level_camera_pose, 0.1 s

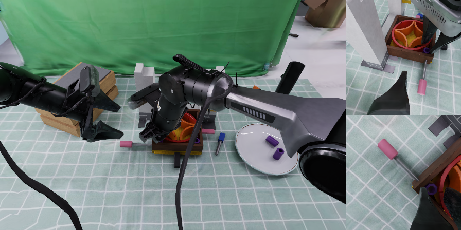R -22 444 345, -19 96 19, 72 1 70, 27. L -129 384 340, 75 64 18, 24 0 -97, 83. Camera 517, 2 73 69, 100 -3 0
R495611336481596519572501570027 L468596335575564518524500403083

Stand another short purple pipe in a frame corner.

R499599333472593523575507565033 L468596335575564518524500403082
